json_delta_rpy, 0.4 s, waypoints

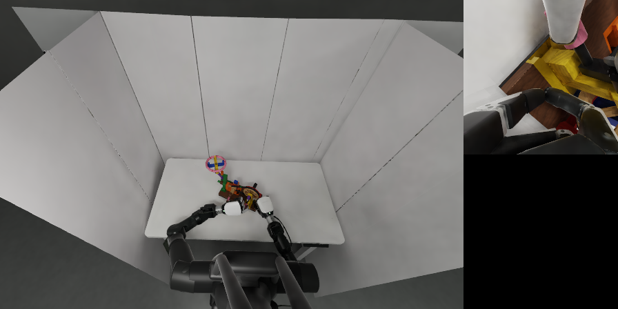R 446 -105 29, 43 33 -84, 77 35 53, 0, tips -4 144 170, -4 162 173, -9 119 109, -35 125 113, -59 129 105. L 421 -41 65, 57 -62 -54, -40 -78 47, 17, tips 7 130 179, 7 170 177, 12 121 112, 39 124 115, 64 129 106. Camera -107 55 1200, 64 -1 -77, 1 -100 1

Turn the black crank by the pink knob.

{"right": {"position": {"x": -3.0, "y": -0.7, "z": -9.6}, "rotation": {"roll": -0.4, "pitch": 1.5, "yaw": 0.0}, "thumb": {"thumb_x": 0.0, "thumb_y": -0.1, "thumb_z": 0.1}, "index": {"index_x": 0.1, "index_y": -0.4, "index_z": -0.2}, "middle": {"middle_x": 0.0, "middle_y": 0.0, "middle_z": -0.1}, "ring": {"ring_x": 0.0, "ring_y": 0.0, "ring_z": -0.1}}, "left": {"position": {"x": 8.2, "y": 17.8, "z": 11.6}, "rotation": {"roll": -0.1, "pitch": -0.1, "yaw": 0.5}, "grip": 0.00, "thumb": {"thumb_x": 0.0, "thumb_y": -0.2, "thumb_z": 0.0}}}
